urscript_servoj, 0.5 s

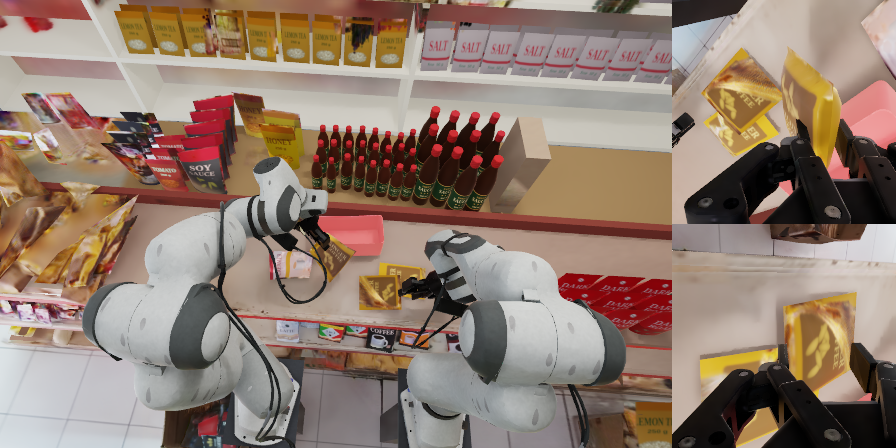R joints 1 -14 -3 -171 56 139 -53, 280 -158 87, -2 56 -83, -4 83 56, 51. L joints -42 -22 35 -152 -13 131 42, 373 110 205, -10 -36 -93, 66 67 -34, 25. Camera -153 39 1250, 50 3 -87, 7 -100 1
servoj([0.0145, -0.2381, -0.0571, -2.9829, 0.9721, 2.4281, -0.9240]) # right
rq_move(106) # right
servoj([-0.7387, -0.3775, 0.6024, -2.6575, -0.2330, 2.2814, 0.7416]) # left
rq_move(182) # left

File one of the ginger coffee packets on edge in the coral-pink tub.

servoj([0.0183, -0.1564, -0.0856, -2.9539, 1.0085, 2.4220, -1.0029]) # right
rq_move(108) # right
servoj([-0.8011, -0.2734, 0.4602, -2.4462, 0.0018, 2.2295, 0.8026]) # left
rq_move(255) # left
